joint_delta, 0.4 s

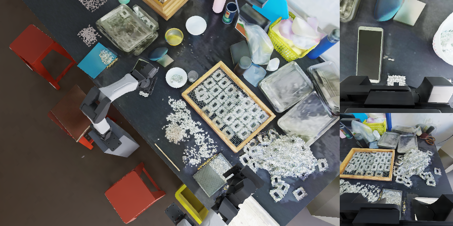R joints 1 72 71 -41 0 -1, 336 -300 214, 74 2 -67, 3 -100 1, 74. L joints 5 99 64 -39 -7 -20, 321 339 26, 26 15 -96, 43 -90 -2, 46. Camera 141 -60 1320, 15 16 -98, 73 -68 0

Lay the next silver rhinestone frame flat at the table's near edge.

L441397492433529588489
